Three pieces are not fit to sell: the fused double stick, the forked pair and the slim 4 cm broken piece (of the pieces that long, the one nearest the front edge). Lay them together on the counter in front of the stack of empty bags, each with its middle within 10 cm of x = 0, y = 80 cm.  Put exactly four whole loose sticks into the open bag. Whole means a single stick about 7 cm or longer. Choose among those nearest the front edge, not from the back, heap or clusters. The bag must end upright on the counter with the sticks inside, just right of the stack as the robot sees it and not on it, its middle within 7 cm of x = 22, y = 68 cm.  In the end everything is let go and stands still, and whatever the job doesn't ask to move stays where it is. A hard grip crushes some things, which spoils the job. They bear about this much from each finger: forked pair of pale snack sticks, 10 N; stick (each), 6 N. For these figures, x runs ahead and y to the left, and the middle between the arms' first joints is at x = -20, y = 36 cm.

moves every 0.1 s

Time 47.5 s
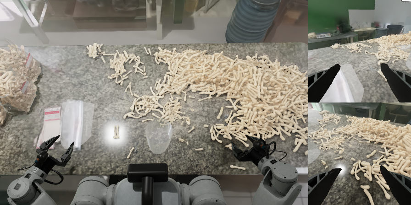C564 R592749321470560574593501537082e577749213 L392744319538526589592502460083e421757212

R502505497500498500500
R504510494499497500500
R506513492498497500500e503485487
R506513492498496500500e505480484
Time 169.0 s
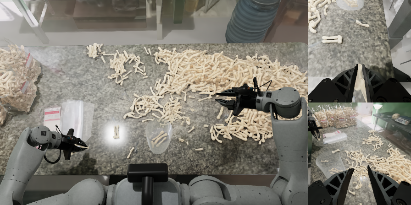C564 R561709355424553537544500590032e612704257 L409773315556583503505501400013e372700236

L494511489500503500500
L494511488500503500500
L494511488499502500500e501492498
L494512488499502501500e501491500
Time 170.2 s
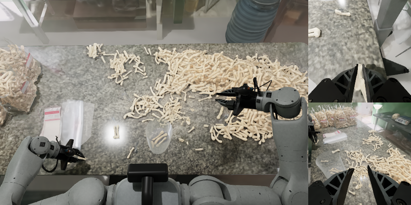C564 R561709355424553537544500590032e612704257 L404785303556583495490501400013e372697235

L494511488499502500500e500493502
L495511489499503500500e500492503
L495510488498502501500
L497510492499502501500
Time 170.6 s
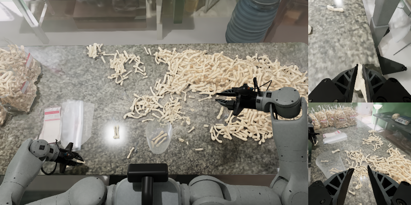C564 R561709355424553537544500590032e612704257 L402788299555583493487500401013e372695236

L498510494
L498510494
L498509495500501500500
L498508495
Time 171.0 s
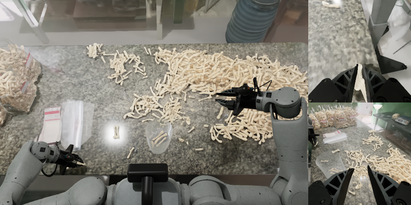C564 R561709355424553537544500590032e612704257 L401792298555583492485501401013e372695236

L499507495
L499507496499501500500
L499507496
L499506496
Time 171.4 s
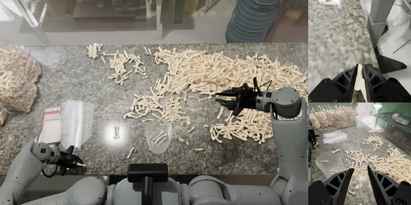C564 R561709355424553537544500590032e612704257 L401794297555583492484501401013e372696237

L499505496
L499504498
L500504498
L500505498
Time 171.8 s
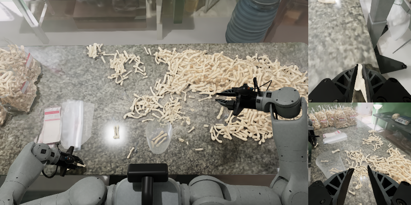C564 R561709355424553537544500590032e612704257 L401795296555583492484501401013e372696237

L500505498
L500505498
L500505498
L499505498
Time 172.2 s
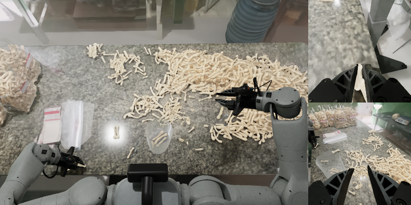C564 R561709355424553537544500590032e612704257 L401797296555583492484501401013e372696238

L499505499
L500506499
L500506498
L500504497
